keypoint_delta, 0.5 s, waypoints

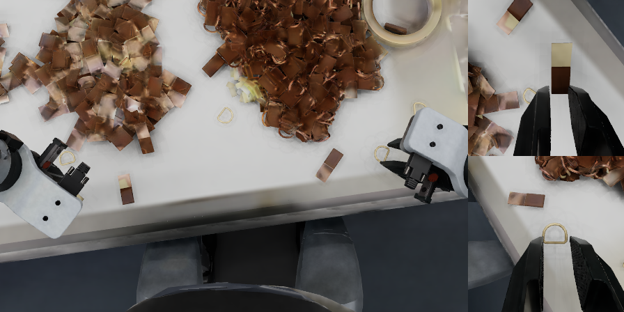R 169 668 52, -62 76 19, 43 12 90, 20. L -237 664 15, 17 98 -13, -61 0 -80, 13. Camera 715, -3 100 8, 100 3 0

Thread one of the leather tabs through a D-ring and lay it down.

R495498508482478508462474475 L529489507521498516501497497
